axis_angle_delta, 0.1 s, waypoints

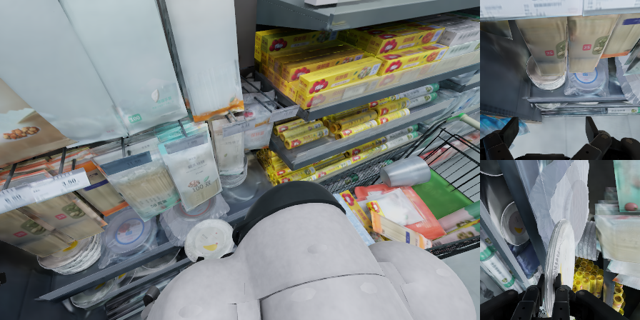R 310 -41 130, 76 -51 -41, 40 -15 91, 17. L 353 352 407, 50 -1 -86, -2 -100 0, 89. Camera 68 -83 856, 62 -27 -74, -41 -91 -1

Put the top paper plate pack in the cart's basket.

right position: 0.0 -3.8 -0.2; rotation: -0.13 0.15 -0.98 7.5; gripper: 0.0
left gripper: 8.9
